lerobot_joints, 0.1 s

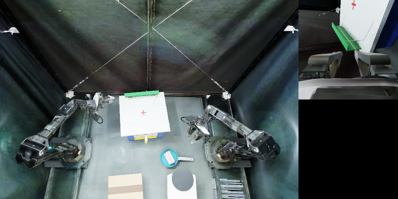R joints -56 -20 47 -133 -86 100, 46 -246 176, -60 46 -65, -80 -32 51, 37. L joints 71 -25 47 102 -47 8, 267 223 246, 32 -86 -40, -16 37 -92, 23. Camera -223 18 1238, 45 -2 -90, 0 -100 2
{"right_j1.pos": -56.4, "right_j2.pos": -20.4, "right_j3.pos": 46.7, "right_j4.pos": -132.6, "right_j5.pos": -85.7, "right_j6.pos": 100.4, "right_grip.pos": 60, "left_j1.pos": 71.4, "left_j2.pos": -25.0, "left_j3.pos": 47.4, "left_j4.pos": 102.4, "left_j5.pos": -47.3, "left_j6.pos": 7.8, "left_grip.pos": 38}

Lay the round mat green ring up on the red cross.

{"right_j1.pos": -54.1, "right_j2.pos": -16.1, "right_j3.pos": 50.4, "right_j4.pos": -129.0, "right_j5.pos": -86.4, "right_j6.pos": 104.2, "right_grip.pos": 58, "left_j1.pos": 71.8, "left_j2.pos": -26.2, "left_j3.pos": 40.9, "left_j4.pos": 115.4, "left_j5.pos": -50.3, "left_j6.pos": -4.5, "left_grip.pos": 39}
